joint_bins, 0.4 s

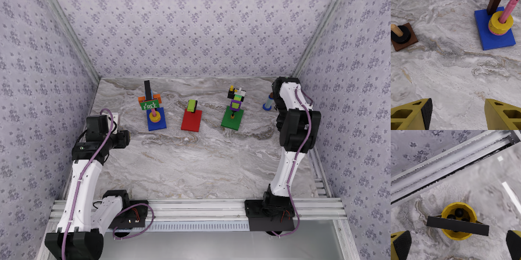R joints -8 121 102 -83 32 112, 346 -441 110, -25 -51 -82, -89 46 -2, 85. L joints 0 49 51 -51 1 1, 249 311 199, 64 1 -77, 2 -100 0, 47. Camera -169 -1 957, 50 0 -86, 0 -100 -1

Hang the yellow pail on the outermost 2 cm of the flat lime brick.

125 127 118 139 129 125 234 128 128 128 128 128 128 129
